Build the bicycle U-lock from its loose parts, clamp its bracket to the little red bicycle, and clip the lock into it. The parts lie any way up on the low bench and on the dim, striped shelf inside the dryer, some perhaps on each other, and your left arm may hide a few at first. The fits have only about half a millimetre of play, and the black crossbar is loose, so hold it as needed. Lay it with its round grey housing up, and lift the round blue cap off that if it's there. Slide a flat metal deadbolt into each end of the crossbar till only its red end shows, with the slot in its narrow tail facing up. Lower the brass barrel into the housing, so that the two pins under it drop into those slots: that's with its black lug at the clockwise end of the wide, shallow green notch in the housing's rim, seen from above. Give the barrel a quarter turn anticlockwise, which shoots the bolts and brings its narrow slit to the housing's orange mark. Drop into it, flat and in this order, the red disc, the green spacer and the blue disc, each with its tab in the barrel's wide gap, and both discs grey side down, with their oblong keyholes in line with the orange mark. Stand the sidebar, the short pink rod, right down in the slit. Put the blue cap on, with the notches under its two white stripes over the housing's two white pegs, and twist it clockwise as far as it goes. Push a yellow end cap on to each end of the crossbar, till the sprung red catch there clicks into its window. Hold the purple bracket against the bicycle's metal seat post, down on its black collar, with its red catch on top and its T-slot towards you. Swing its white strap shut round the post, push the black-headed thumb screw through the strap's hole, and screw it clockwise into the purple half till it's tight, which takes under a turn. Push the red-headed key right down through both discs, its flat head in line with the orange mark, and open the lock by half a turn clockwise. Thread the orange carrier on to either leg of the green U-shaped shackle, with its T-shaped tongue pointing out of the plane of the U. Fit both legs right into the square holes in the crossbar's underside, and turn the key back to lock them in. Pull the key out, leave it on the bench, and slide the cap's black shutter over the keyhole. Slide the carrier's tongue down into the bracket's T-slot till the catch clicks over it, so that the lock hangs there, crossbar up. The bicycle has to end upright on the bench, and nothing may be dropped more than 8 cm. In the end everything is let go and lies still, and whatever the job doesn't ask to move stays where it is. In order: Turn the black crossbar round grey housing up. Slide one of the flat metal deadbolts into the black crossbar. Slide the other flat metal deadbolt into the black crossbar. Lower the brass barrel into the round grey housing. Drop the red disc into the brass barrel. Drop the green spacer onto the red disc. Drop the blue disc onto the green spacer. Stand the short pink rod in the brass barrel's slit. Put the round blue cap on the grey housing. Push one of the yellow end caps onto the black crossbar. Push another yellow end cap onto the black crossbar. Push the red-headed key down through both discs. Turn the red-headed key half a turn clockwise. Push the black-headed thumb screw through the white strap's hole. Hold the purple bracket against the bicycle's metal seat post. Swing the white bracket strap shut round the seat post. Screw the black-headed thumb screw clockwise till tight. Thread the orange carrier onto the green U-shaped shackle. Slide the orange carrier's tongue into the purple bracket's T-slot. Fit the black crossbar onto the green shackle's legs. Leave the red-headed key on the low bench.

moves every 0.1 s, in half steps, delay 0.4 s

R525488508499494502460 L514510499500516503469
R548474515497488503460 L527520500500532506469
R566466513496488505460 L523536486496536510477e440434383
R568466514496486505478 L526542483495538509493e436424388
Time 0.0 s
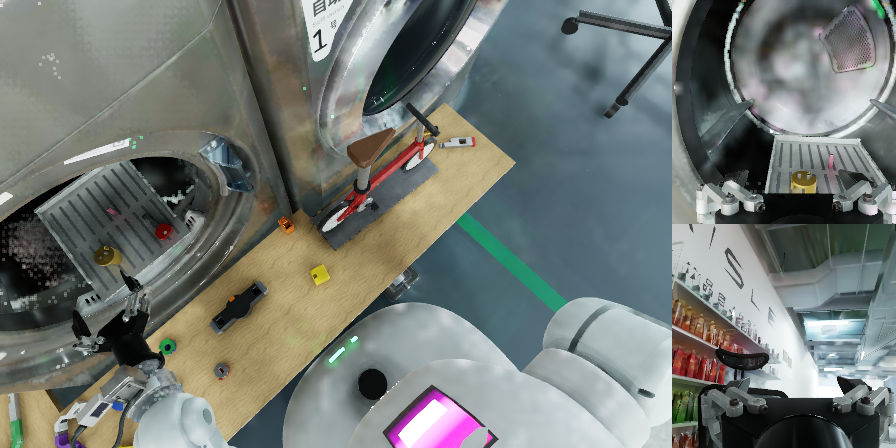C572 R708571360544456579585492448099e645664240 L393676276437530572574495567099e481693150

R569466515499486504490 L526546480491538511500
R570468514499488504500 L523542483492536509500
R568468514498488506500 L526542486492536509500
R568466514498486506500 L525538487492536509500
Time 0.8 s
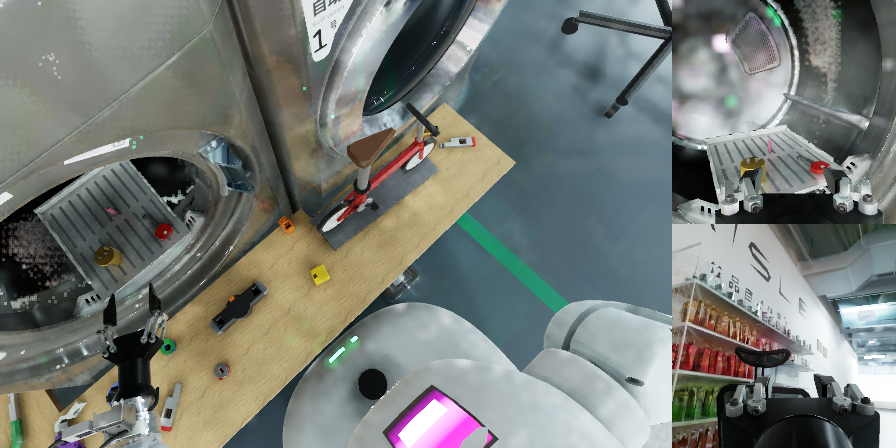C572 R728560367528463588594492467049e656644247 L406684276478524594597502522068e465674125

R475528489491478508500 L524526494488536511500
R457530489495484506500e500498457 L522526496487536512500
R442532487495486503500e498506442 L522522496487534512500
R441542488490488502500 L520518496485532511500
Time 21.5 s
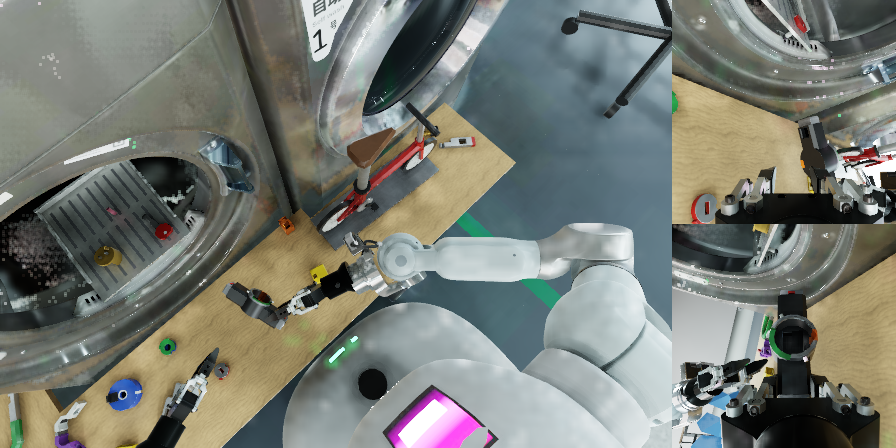C572 R462715265410524463510593535036e619677288 L436707248535541584550416520039e428614120

R497522497527476497490 L462508453497516534500e492438527
R487512502527478500490e458474551 L459510453497516534500e493442526
R482506505527478503490e451468556 L463518449494518534500
R492518503527476500490 L463518451495518533500
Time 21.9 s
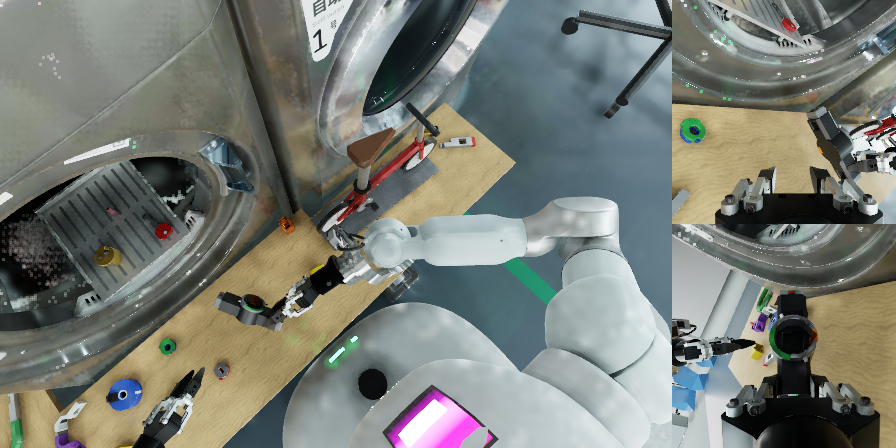C572 R461716264418532453502584555036e613673299 L429707240533550580572432513039e425600124

R492522503527476497490 L460516454497516534500
R483512504527476500490e445470545 L460518454498516536500
R480508504526476501490e442460548 L462516456497516534500
R486518504527476500490 L459516456497516534500
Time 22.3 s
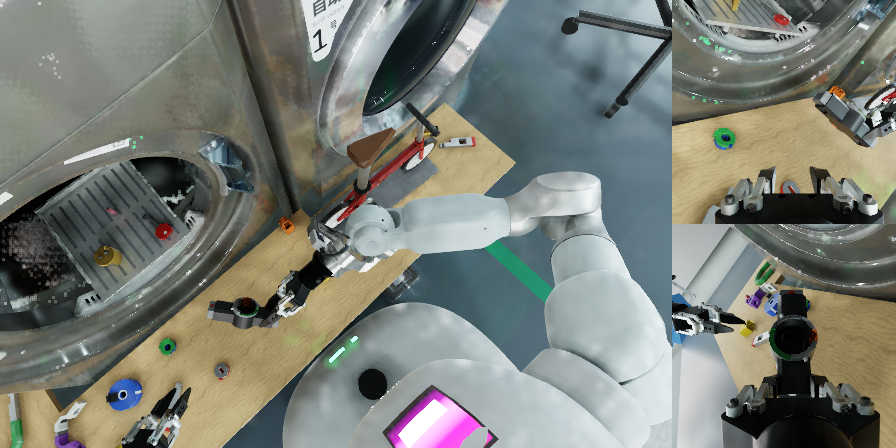C572 R459719265428544447489568572036e603667310 L421709230529560575589455502039e424589128

R489520501525476498490 L460520457498516533500
R485512502527476500490 L462526459498516533500
R482512505527476500490e439450537 L477544480497510521500
R482512503526476501490e436442540 L493558502499504510500
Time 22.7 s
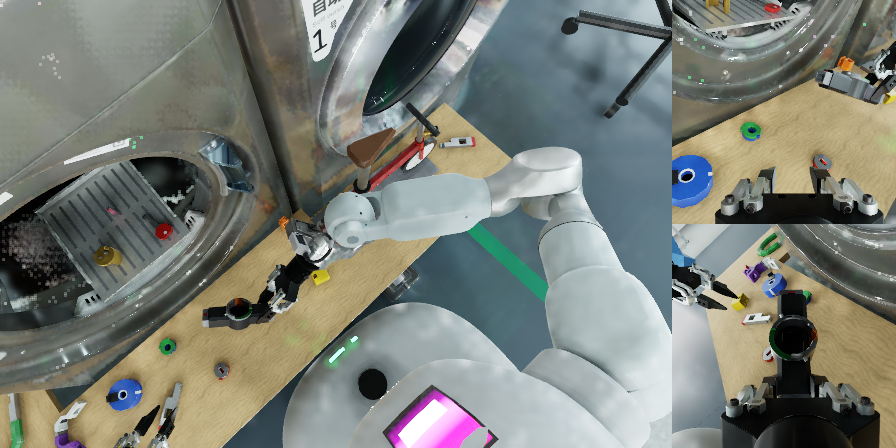C572 R456721268437556445475552582036e592661318 L414713221522567571597479490039e424584131

R487518502527476500490 L505540510
R490522499527476497490 L509520502
R482512503527476500490 L502504501
R480510504526476501490e435440520
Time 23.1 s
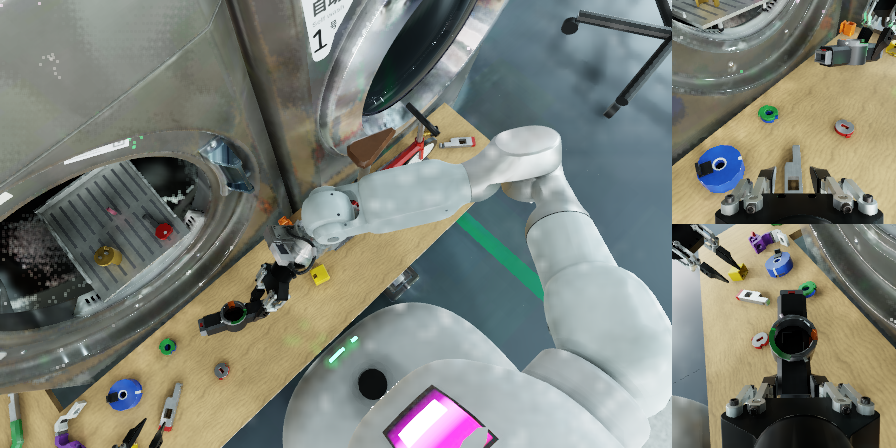C572 R452723270446566448460534585036e581654324 L407719216514572568598499480039e424585131

R485512502527476500490e432430520
R488518505530476500490
R493528502520482499490
R494528500508490499490e463472500
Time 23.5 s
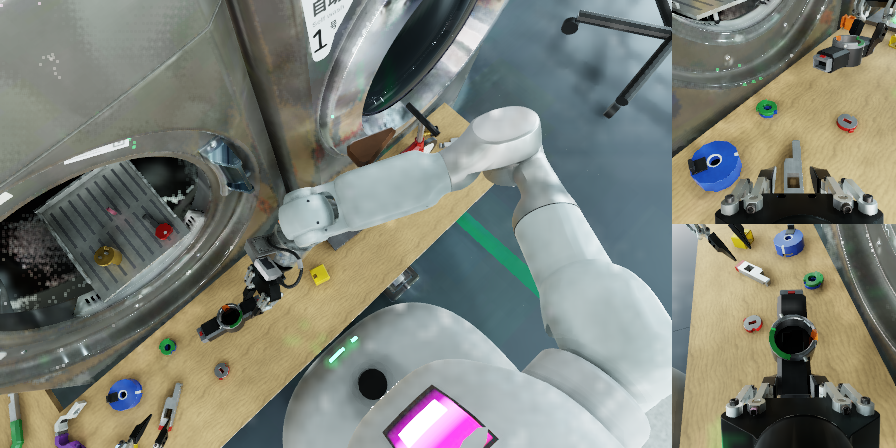C572 R449725272455577454445517582036e570646328 L408723217514572568598499481039e423590129

R496528502506494500490e469468502
R496524505506496500490
R498518499
R496514502e482480500
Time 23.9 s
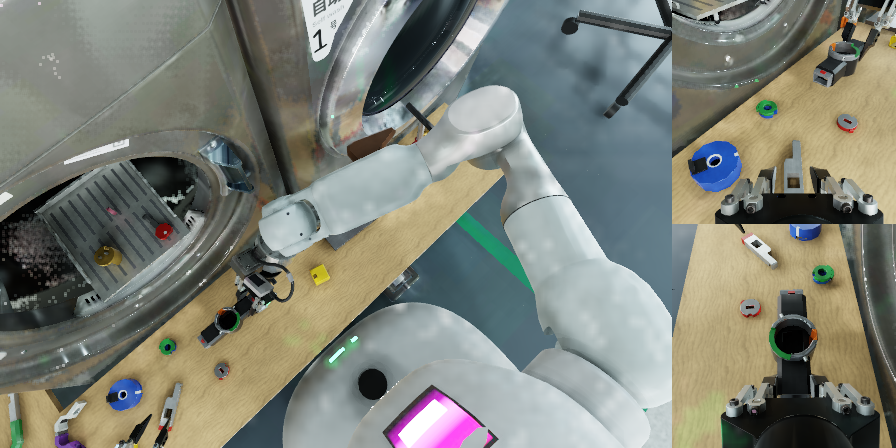C572 R447728273461583461434504575036e559636331 L408723217514572568598499481039e423590129

R497516500e479474500
R500520503
R500518500
R497508500
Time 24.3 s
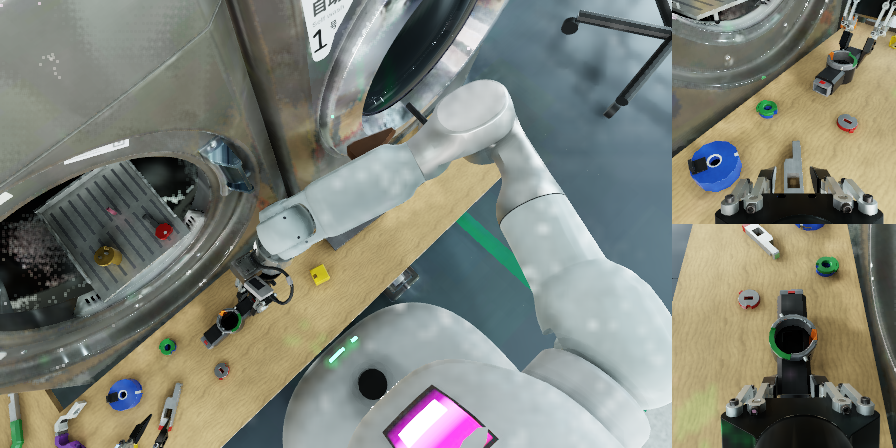C572 R447732274463585462432503573036e555633331 L408723217514572568598499481039e423590129

R497504500e490490499
R497502500e490488499
hold
hold
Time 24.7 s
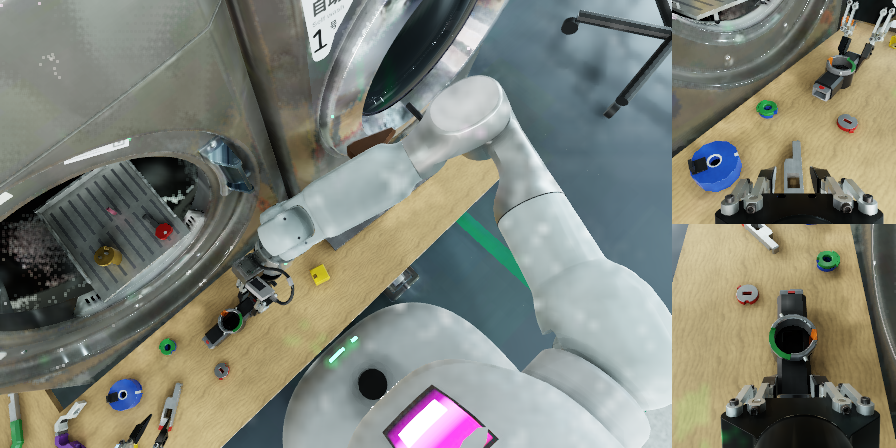C572 R447734274463585462432503573036e552630331 L408723217514572568598499481039e423590129

R494500500
R496500499
hold
hold
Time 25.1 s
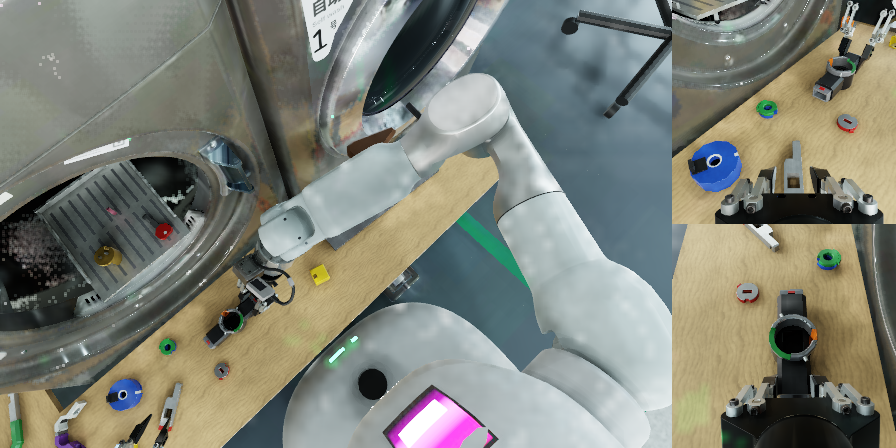C572 R447735274463585462432503573036e552628331 L408723217514572568598499481039e423590129

hold
L502508501
L502516504
L503518505
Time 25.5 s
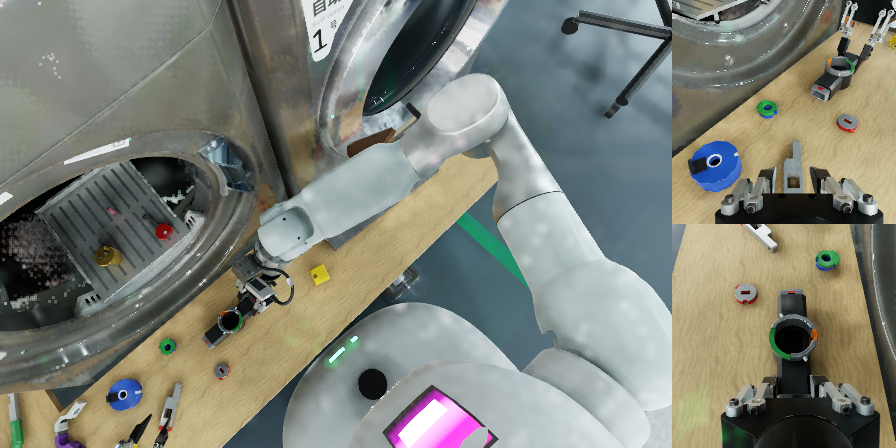C572 R446735274462585462432502573036e551628331 L408723217514572568598499481039e423591129

L503518505
L505520504
L506520505
L505518507
L505516507
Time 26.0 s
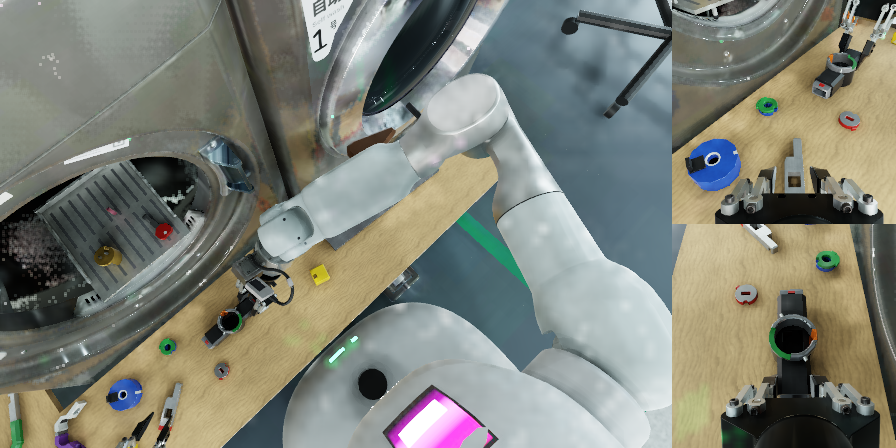C572 R446735274462585462432502573036e551628331 L408725217514572568598499481039e424594128

L505514507
L506514505
L503514505
L503516505
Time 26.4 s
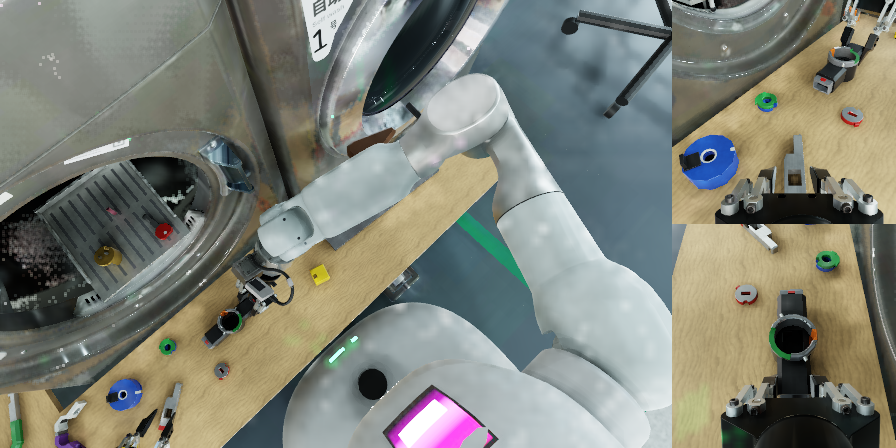C572 R446735274462585462432502573036e551628331 L408729218514572568598499481039e424599125

L503510505
L505504504501500498471
L502500501501500498471
L500498500500500500480
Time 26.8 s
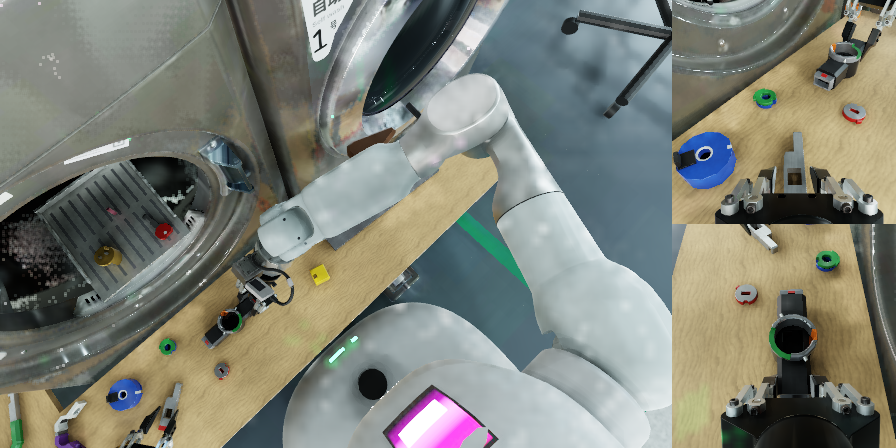C572 R446735274462585462432503573036e551628331 L408732219514572568598499481039e425603124

L500498500500502500487
L502498501500502500486
L499498502500500500486
hold
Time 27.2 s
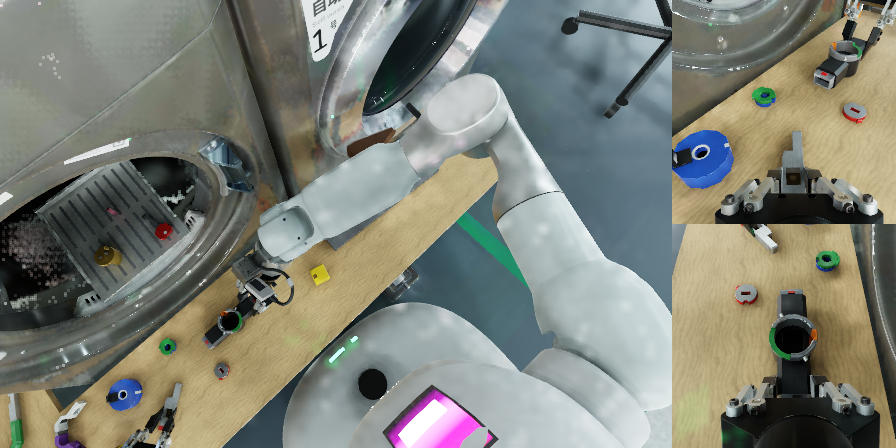C572 R446735274462585462432503573036e551628331 L408733220514572568598498481024e425606123

hold
hold
hold
R500500500503500500514
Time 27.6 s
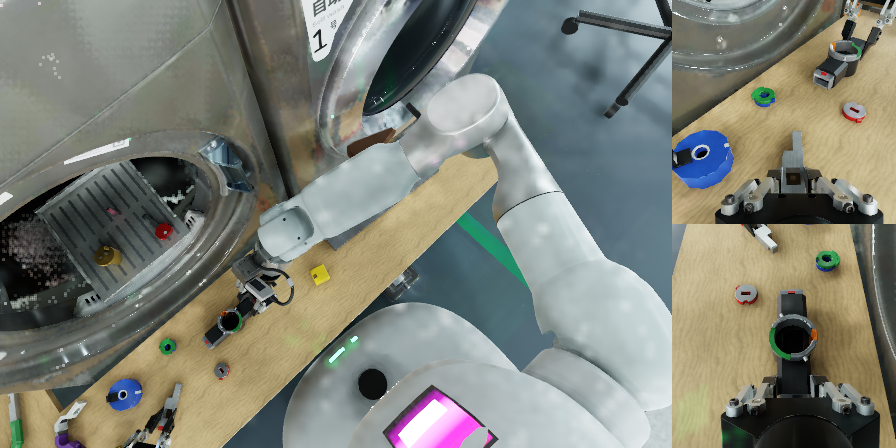C572 R446735274462585462432503573036e551628331 L408733220515572568598498481024e425606123

R500500500503500500514
R500500500500500500511
R500500506
R500500506
R500500506
R499500504
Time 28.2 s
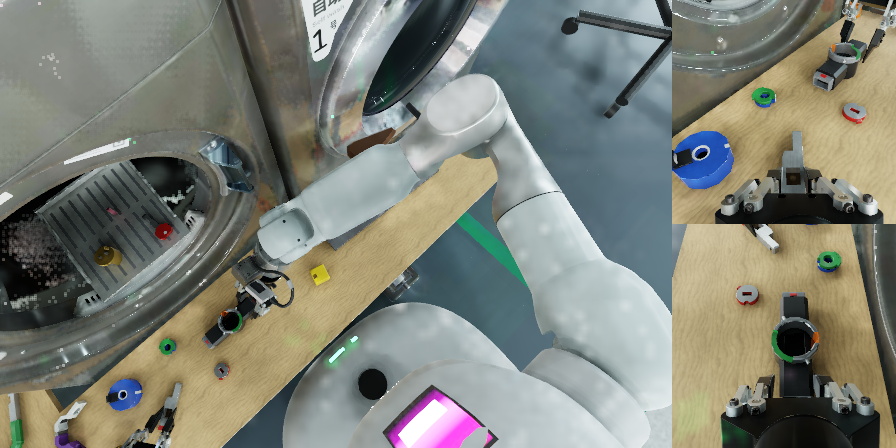C572 R446735273462585462432502573046e551628331 L409733220515572568598498481024e425605123

R511476512 L500476500
R521450521 L502450501
R530444505489506498488 L509456502501492487490
R536454484476512494488e543474511 L516474503503482476490
R537468474470516495491e540484509 L522490506504480471490
R536478471468518494500 L526496507505480470490
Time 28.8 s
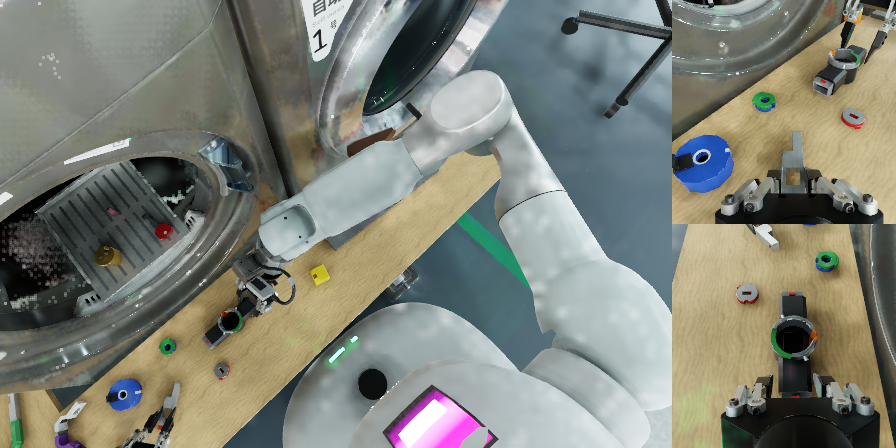C572 R447732275462585463432502573048e553626331 L409729220515571569598497482024e425603124

R540484466467518492500 L523498510507478471490
R533478465468518494500 L525502508505478470490
R532478467467520492500e543504503 L526500510505478470490
R500500500500500500500 L500500500500500500490
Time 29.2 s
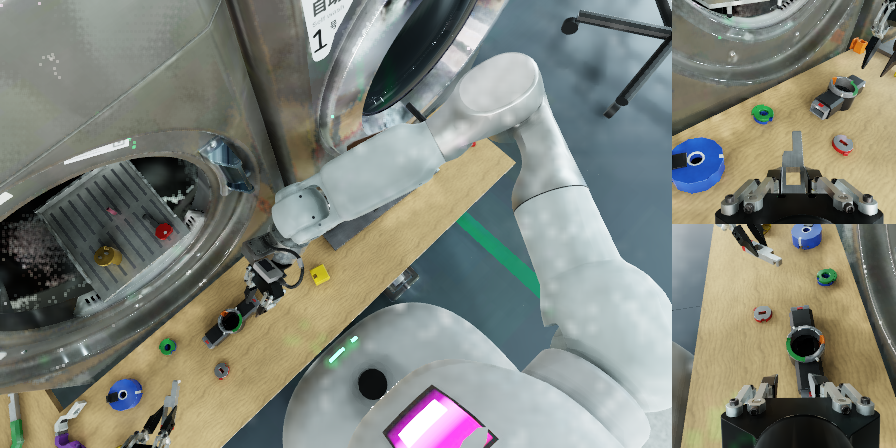C572 R454722272461578452440517578037e562622334 L412724222518566573598480493024e424597126

R500500500500500500500 L500500500500500500490
R498498496489506498500 L495494506502492494490
R493498502
R491508511 L501504498
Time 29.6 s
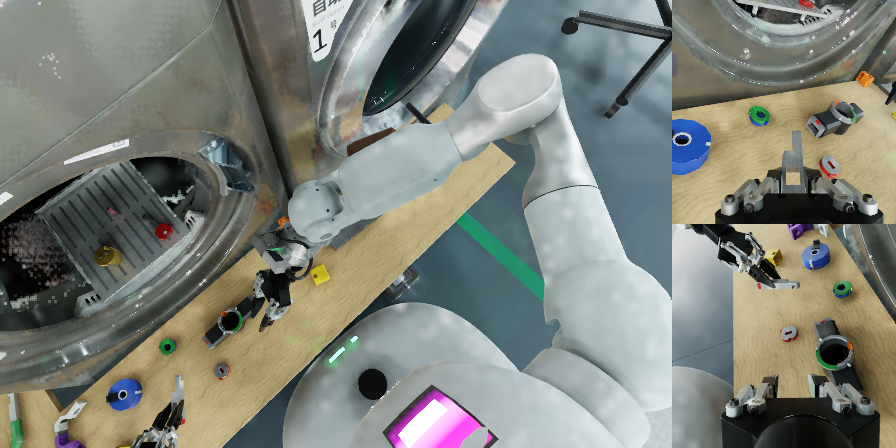C572 R456716265458570443446531578037e568624334 L416723224520561577593463505024e424600125

R495510509 L503502500
R500510506
R503510503
R503510503
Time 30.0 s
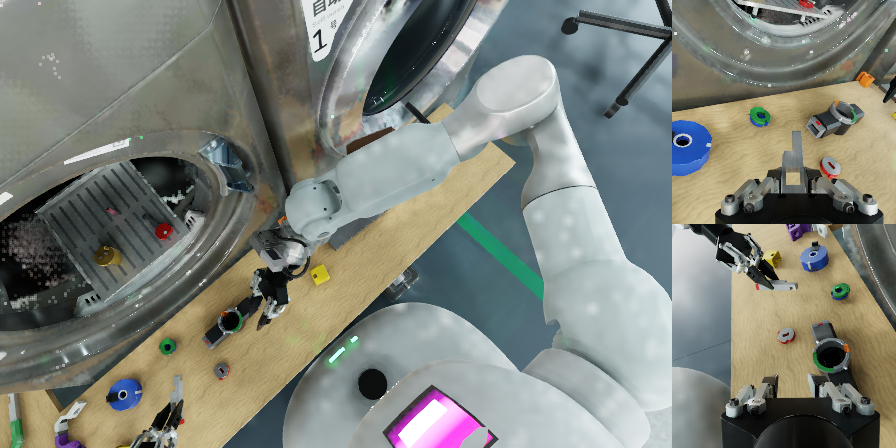C572 R455716265457569442447533578037e567624334 L415723224519560578592463506024e424600125

R503510503
R508510473 L509498505502492489490
R512510444 L519496509506482476490
R517504429485506492500 L526498510505480470490
R510492440477512490500 L529500509505480470490
R503492466475516489500e500502500 L528500511505480470490
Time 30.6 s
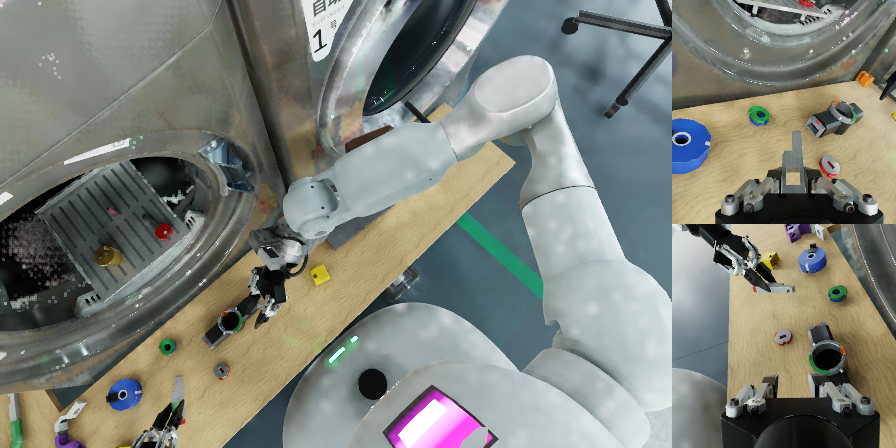C572 R454716265457569443447532579037e567625334 L416723224519559578592461508024e425600125

R502492480472518489500e503498500 L532502509505480470490
R502498491474520488500 L529498509505480470490
R505500488472520486500 L532498509506480468490
R501496493471520488500 L529498509505480470490
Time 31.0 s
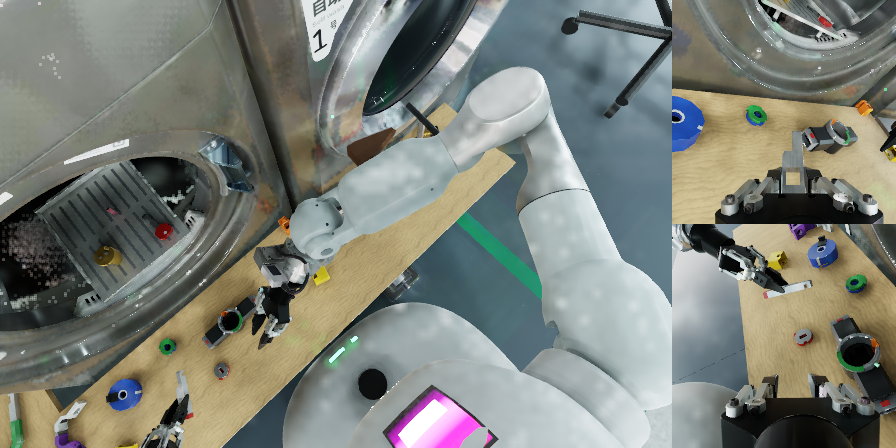C572 R457718254456565438456545578037e567629333 L419722226518552583580443519024e425603124

R498494493471520488500 L532500509505480470490
R500494494472520489500e513510498 L532498509506480468490
R499492492472520489500e513508498 L532500509506480468490
R505498491472520486500 L532500509505480470490
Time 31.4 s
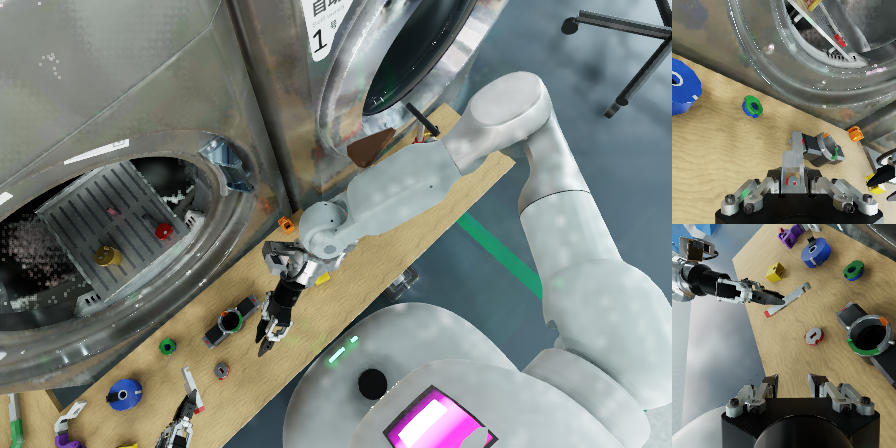C572 R458718251454557432470562573037e569631333 L423721228515546588564428526024e426606122

R504500490472520486500 L532498509505480470490
R501496493474520488500 L532498509506482468490
R499494492472520489500 L532498509506482468490
R501494490471520488500 L530498511505480470490
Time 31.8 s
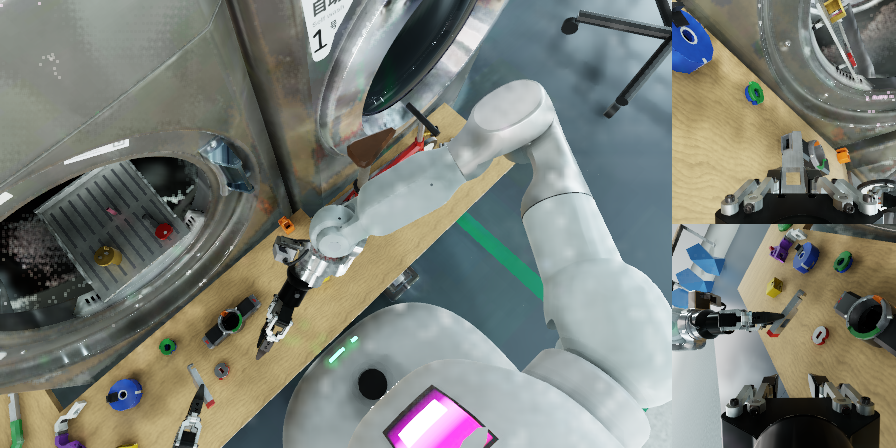C572 R459717248447545428490581558037e572636332 L428721231509538592539414532024e427611121

R502494489471520488500 L533498511506480468490
R499492492472520489500 L533496511506480468490
R502492489471520488500 L530498511506478468490
R501490487471520488500 L532496512506480468490
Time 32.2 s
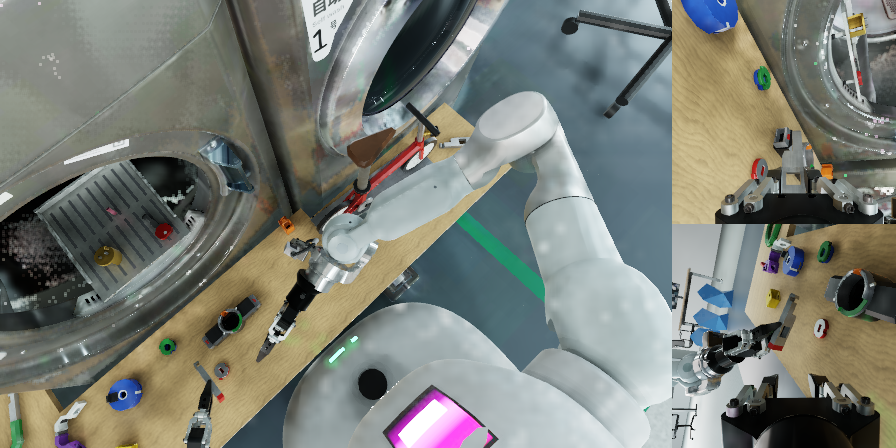C572 R459717246440536428507591540037e577641330 L433720233503533594515407532024e428615120

R501490487471520488500 L533498511506480468490
R502490489471520488500 L530496511506480468490
R503492487472518489500 L530496511506480468490
R502490486471518491500e531534480 L522496506505488483490
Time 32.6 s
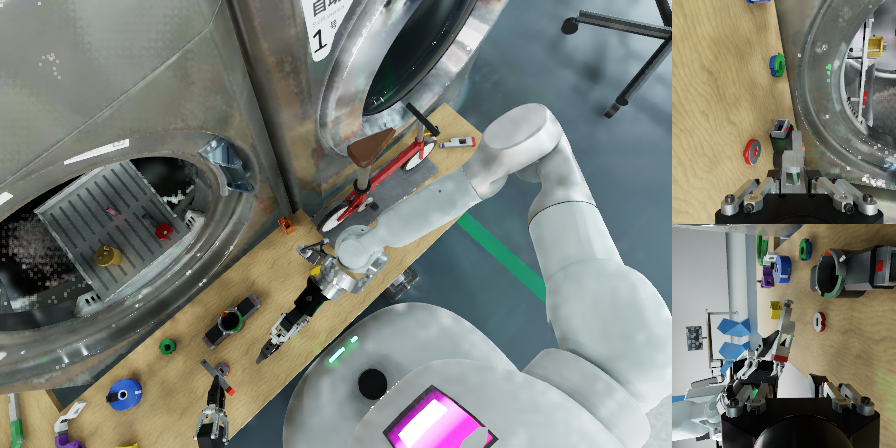C572 R460717244432527431521596517037e581646328 L437720235494529595489405529024e430619118

R499490486470520489500e534538477 L514498502502498494490
R489490488483514493500
R481488488493506499500
R479488484
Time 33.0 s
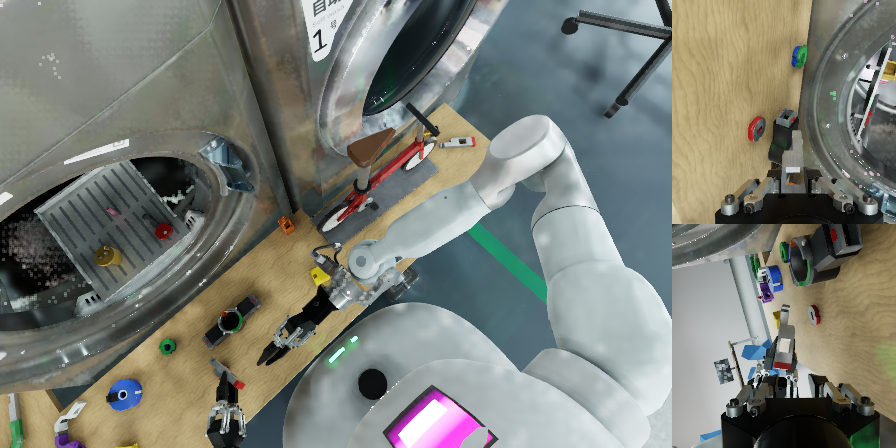C572 R461717241425520437532595492037e585650326 L442720237487528595467408522024e433624116

R485492484497500500500e499524486
R484492488497502500500e506526484
R482488490496502502500
R482490490 Le509504492
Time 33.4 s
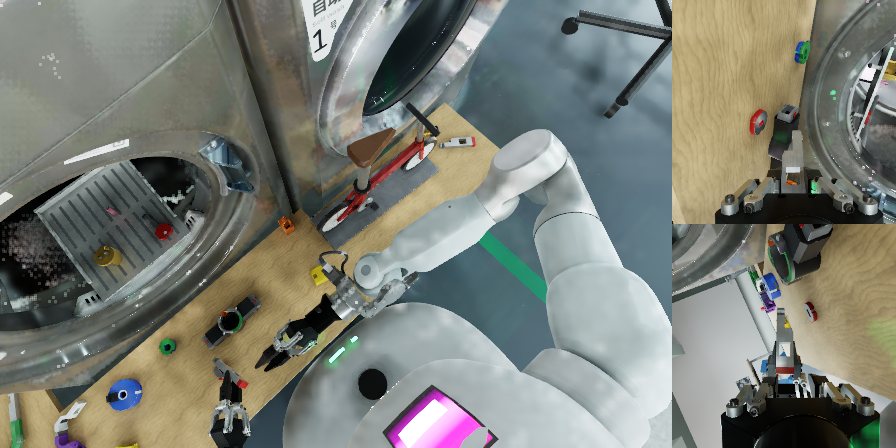C572 R459716239421517442535591478037e588656323 L443719237487527595465409521024e433625116

R488494492497502500500 Le511504491
R491494495e505514491 L507508492
R494492498e507510492 L503504497
R494488500 L495498503
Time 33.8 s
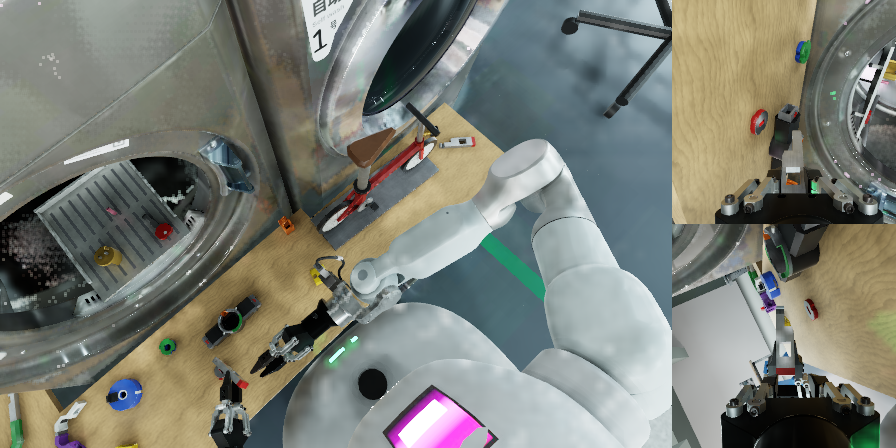C572 R457717236420516442536590476037e588660320 L443719237487527595465409521024e433625116

R494490500 L496496505
R496492499 L499498502
R497492497
R497494497
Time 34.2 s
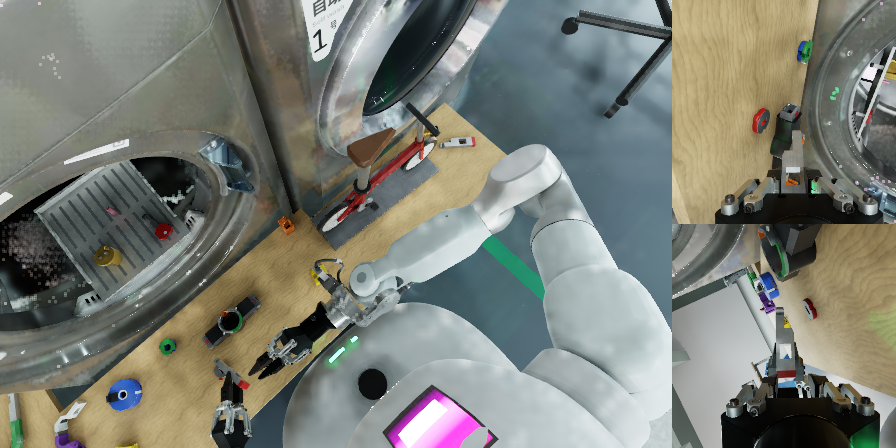C572 R456717236420516443536590474037e588662319 L444720237487527595465409521024e434625115

R498496499
hold
hold
hold
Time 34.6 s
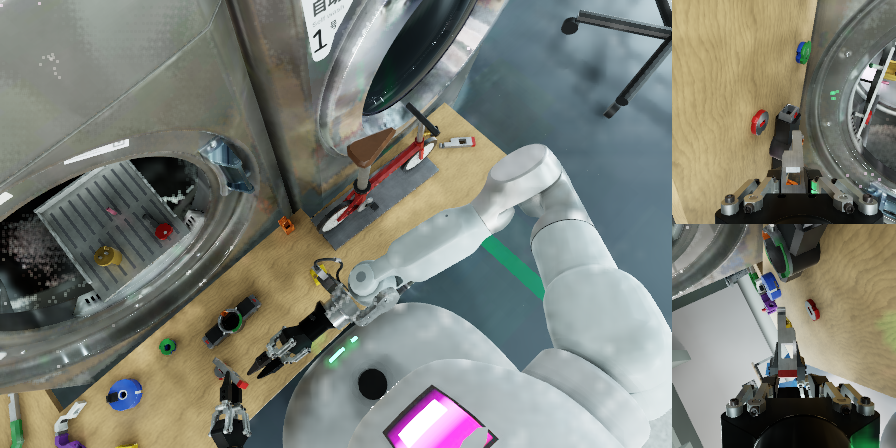C572 R456716236419516443536590475037e588662319 L443720237487527595465409521024e434625115

R491498492
R483496485502500501500
R481494486
R490498494e503518487
R491500495e507522483
R490502496
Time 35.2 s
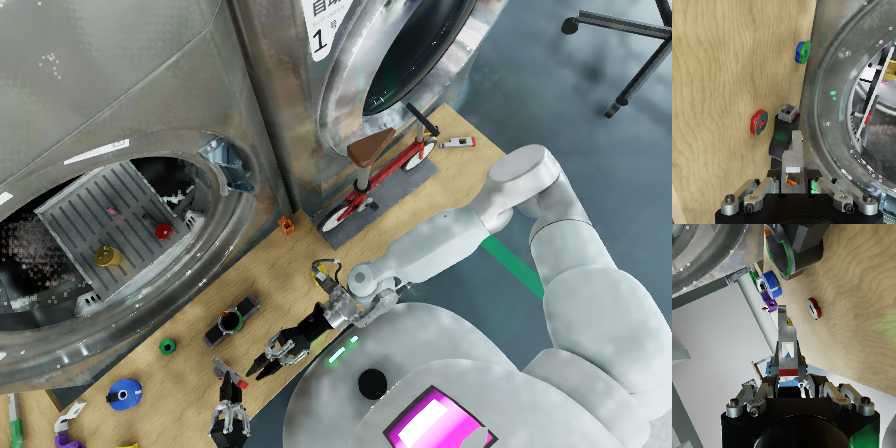C572 R455716235420516443536590475037e588662319 L443720237487527595465409521024e434625115

R486500495
R487506494
R488506492
R493506496500500500473e505518486
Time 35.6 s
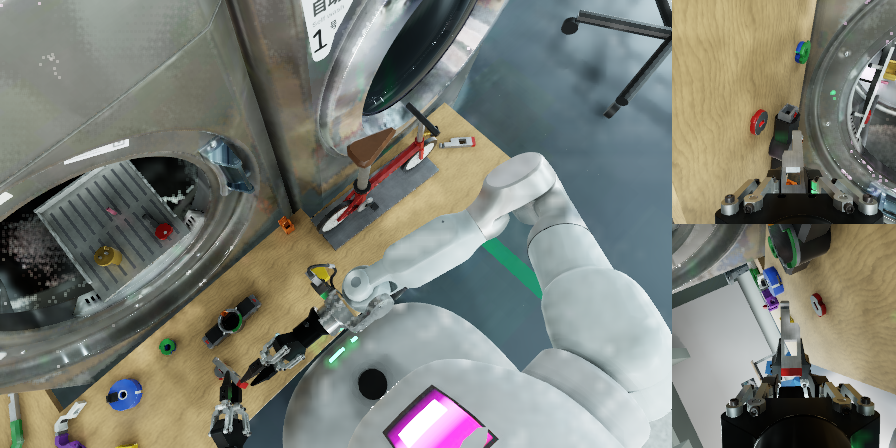C572 R452715233420516442535590475037e587665317 L443720237487527595465409521024e434625115

R498504499500500500473e509514487
R499502504500502500481
R498502506500502500486
R499502504500502500486
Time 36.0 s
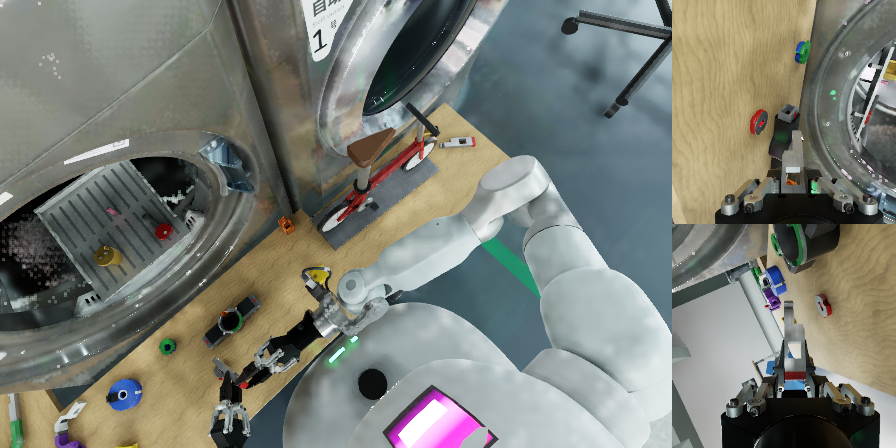C572 R450715231420515443535591476037e585667316 L443720237487527595465409521024e434625115

R499502504500502500486
R499502504
R499502504
R499502504
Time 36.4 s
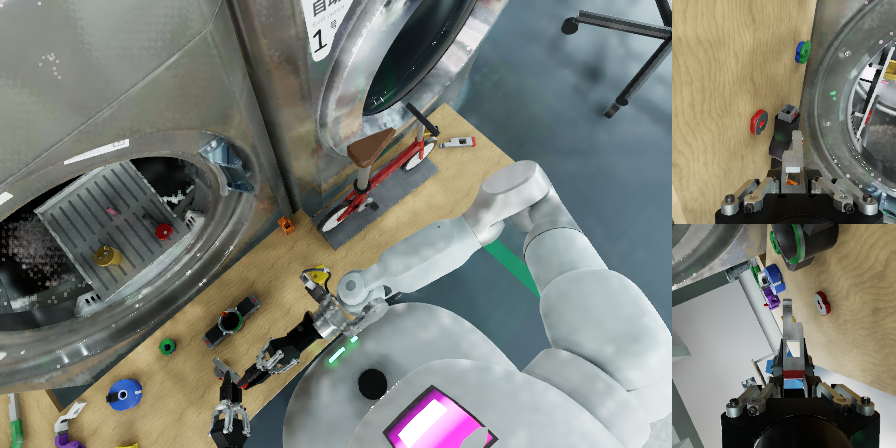C572 R450715231420515442535591476024e586668315 L443720237487527595465409521024e434625115

R499502504
R499502504
R499502504
R499502504
R499502504
R500502503
R500502503
R500502503
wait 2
L500500500500500500514
L500500500500500500512
L500500500500500500509
R503494487
R503494487
R502496489
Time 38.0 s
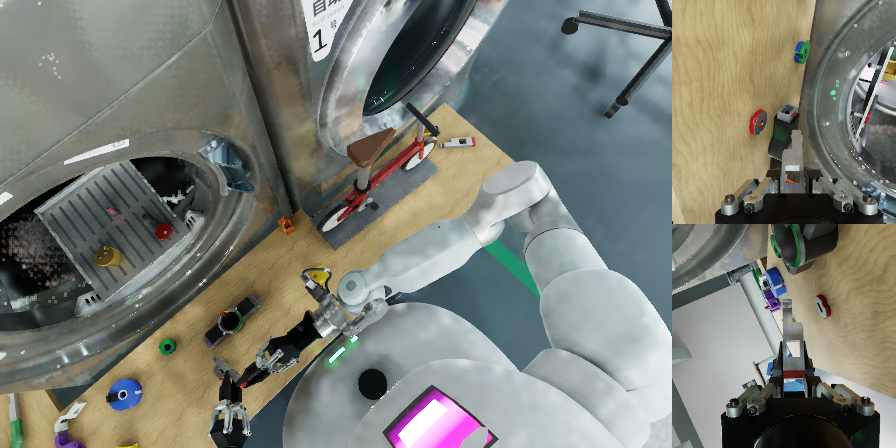C572 R450716231419515443534591475024e586669314 L443719237487527595465409521026e434625115

R501496493
R501498496 L505492473
L508484446
L513484437496508507500
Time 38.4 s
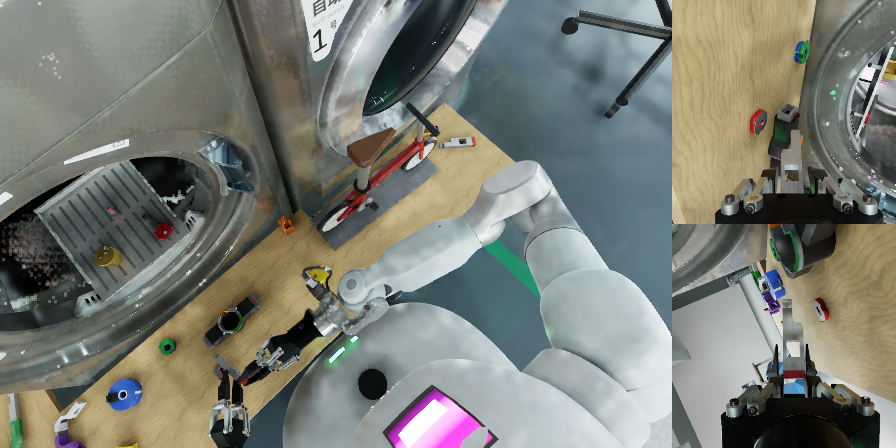C572 R450716232419516443535591476024e586668315 L443719237487527595465409521034e434625115

L512480444495516514500
R515482486511490502490 L506478466496522520516
R529464470524482506490e516486509 L503478484496528526516
R536448468529478507490e521478513 L497476497498530530511
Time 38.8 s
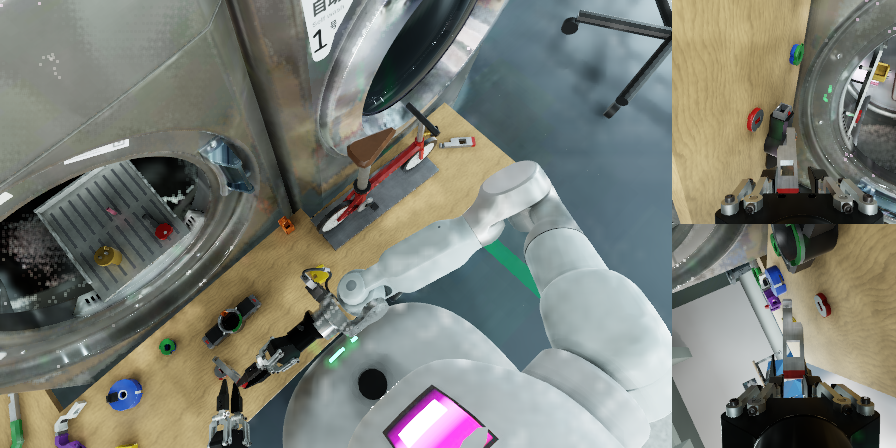C572 R450715231419515443534591475024e586669314 L444717233486525596465408519035e433621116

R539448473529480507490 L490478502498528530500
R541456493529478509490 L485480508499528528500
R550468504529478507490 L484484512500530530500
R553484525532478506490 L480490517500528530500
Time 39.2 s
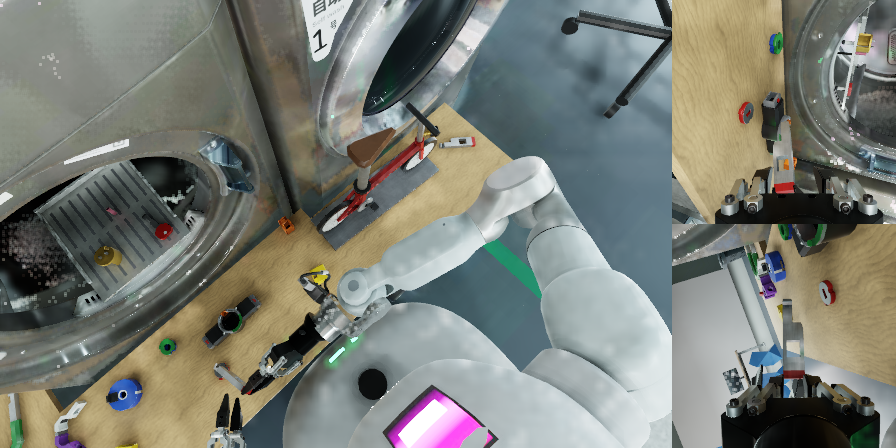C572 R453714228424520439535593487024e587667316 L446711226497525597480405523047e426610122

R556486530532478506490 L479492518500528530500
R555496543530480505490e539454513 L479494521500528530500
R557496545530478505490e542454510 L476496524500528530500
R552498553530480505490 L476496527500526527500
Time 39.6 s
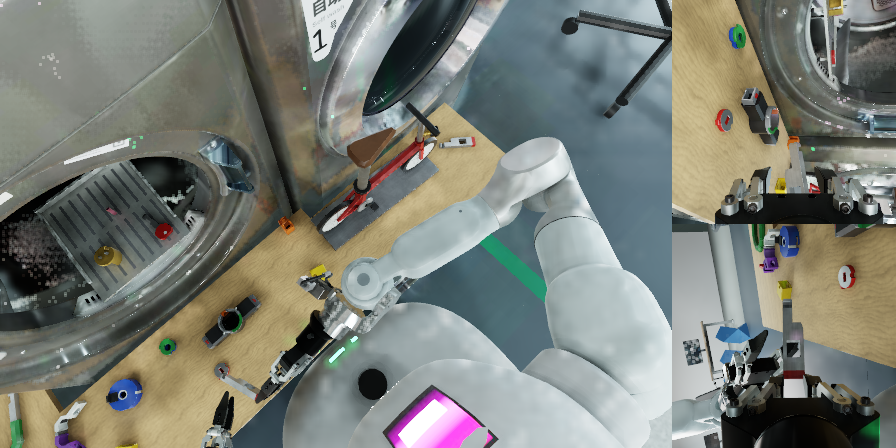C572 R462706226433531433531594513024e590659321 L446707228512525596505403525050e423602127

R550496552529482507490 L473498527502526528500
R551500551527482505490 L475498529502528528500
R551498551527480505490 L475500529502526528500
R550498552529480507490e532440506 L476498530502524528500
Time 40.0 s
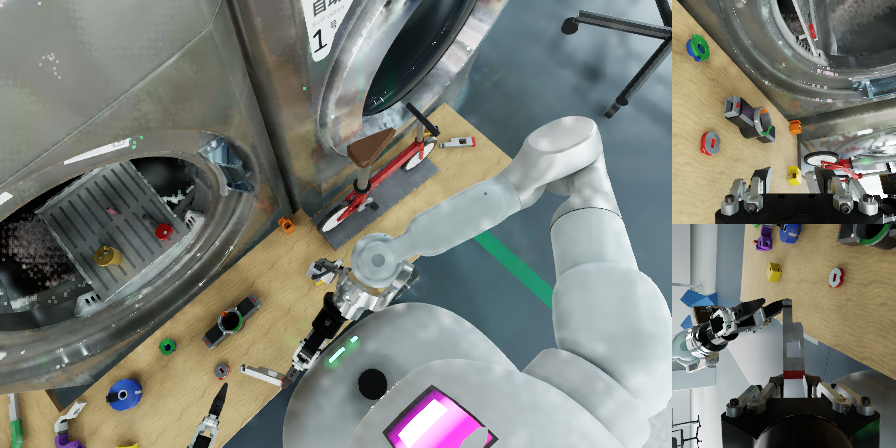C572 R476706234444546431521589541024e597648324 L443706232529530591531407520050e422600128

R550498552529480507490e527430508 L476498530503524527500
R551508548529480504490 L475498531503526527500
R546512548530480502490 L474498533504522525500
R534516546530478502490e487418515 L473490540509520524500
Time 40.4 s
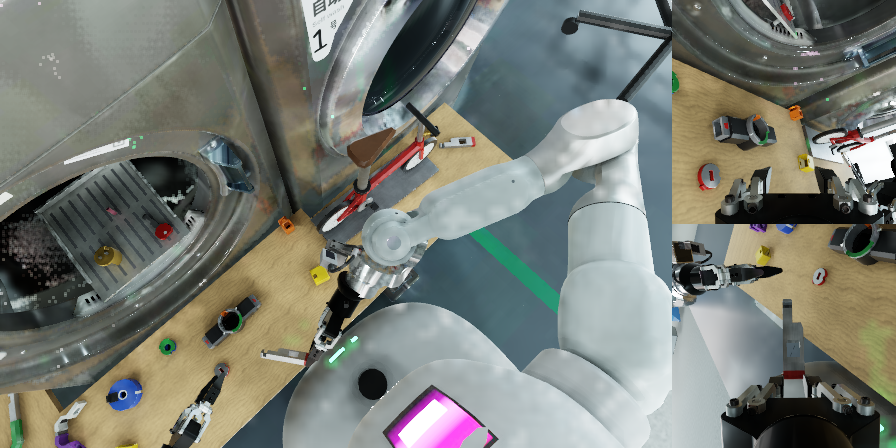C572 R486706245452558434509578562024e604638326 L440706238541537584553416511050e424603126

R528524544530478502490 L472480550510522525500
R514530542530478502490 L465472557512524526500
R500530543529478504490e458460514 L465470557512524529500
R484534545529476504490 L465474555512524529500e478542540
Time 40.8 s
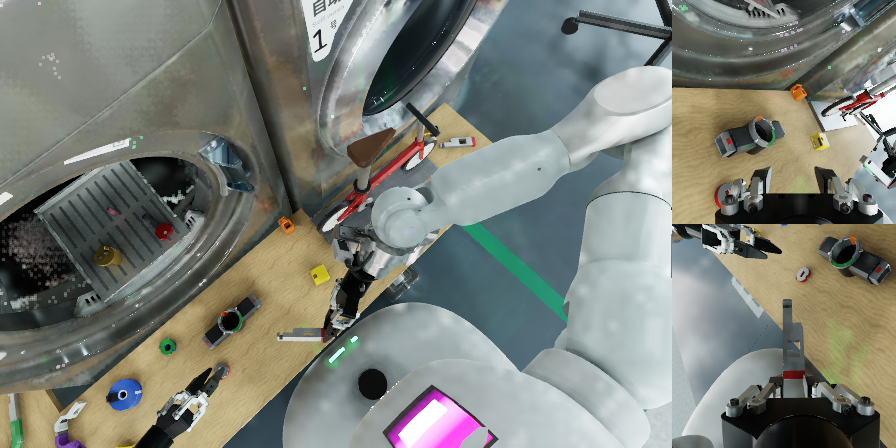C572 R494706257458570442495562578024e606623328 L438709240550548572569428499050e430619119

R477538544530478502490 L471478549509526526500e473532546
R466536545530478505490 L468480546506526529500
R460536542529478507490e422472514 L469478547509526529500
R457538542527480505490e416466511 L478486540507528528500
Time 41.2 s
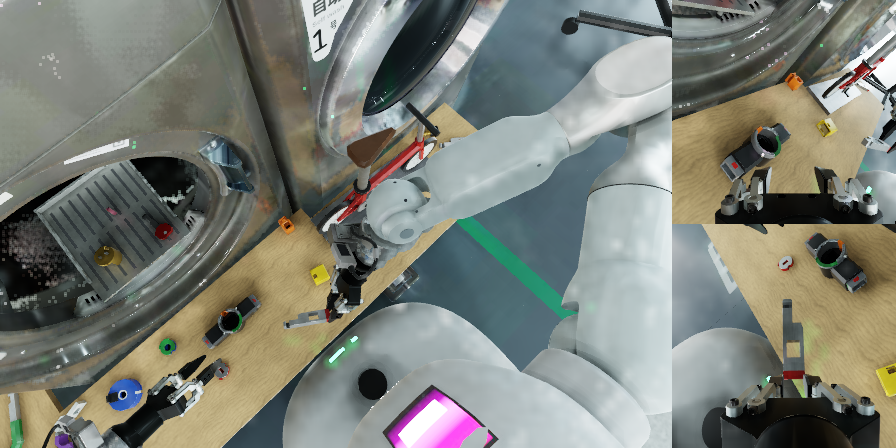C572 R495712268464581453479542588024e599612331 L435709246554555563579441483050e431635121

R465544543530478502490 L481496534507528528500
R464540541527480503490 L485496532507526525500e476502540
R464530538524482503490 L489500525504522522500e478496531
R473522527519488503490e439468497 L486494519505516518500
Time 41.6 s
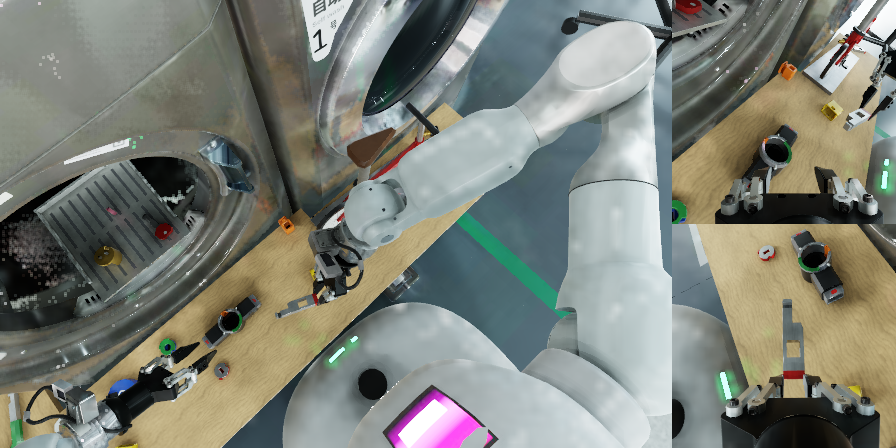C572 R488718277467587464465524591024e588609333 L432709251555564554583456467050e427640128

R487512512507494501490e453458493 L488500516506520521500
R503508503 L496518507503526524500
R504506501 L501516511504526522500
Re475466492 L499512510503522518500
